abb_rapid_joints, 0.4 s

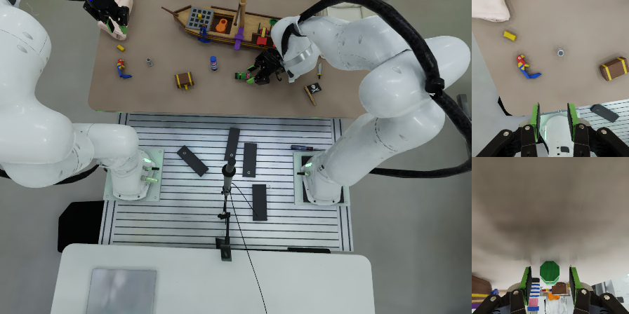R joints 54 -3 -23 -149 78 145 56, 368 -83 22, 0 66 -75, -100 0 0, 51. L joints 1 -30 -4 -133 -2 101 8, 388 380 252, 0 0 -100, -17 -99 0, 38. Camera -240 -26 1003, 25 0 -97, 3 -100 1
T_ROB_R: MoveAbsJ [54.0,-3.0,-22.7,-149.3,77.7,145.4,55.9], vmax, fine, tool0;
T_ROB_R: g_MoveTo 51.4;
T_ROB_L: MoveAbsJ [1.3,-30.3,-4.2,-132.7,-2.4,101.3,7.8], vmax, fine, tool0;
T_ROB_L: g_MoveTo 38.4;

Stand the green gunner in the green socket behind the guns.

T_ROB_R: MoveAbsJ [54.2,-2.3,-22.6,-149.1,78.7,145.4,55.1], vmax, fine, tool0;
T_ROB_R: g_MoveTo 50.7;
